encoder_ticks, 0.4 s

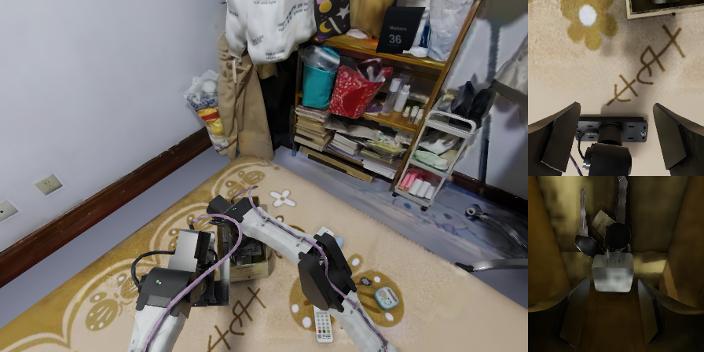R joints 48 140 128 -68 9 40, 331 130 63, 23 1 -97, 11 -99 2, 56. L joints -9 52 57 -69 -5 -8, 171 212 189, 46 1 -89, 0 -100 -1, 86. Camera -91 64 866, 70 0 -72, -1 -100 -1
2595,3645,3503,1273,2152,2508,56,1946,2635,2695,1269,1994,1960,86

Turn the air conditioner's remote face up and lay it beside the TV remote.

2591,3493,3476,1281,2152,2510,55,1946,2635,2695,1269,1994,1960,87
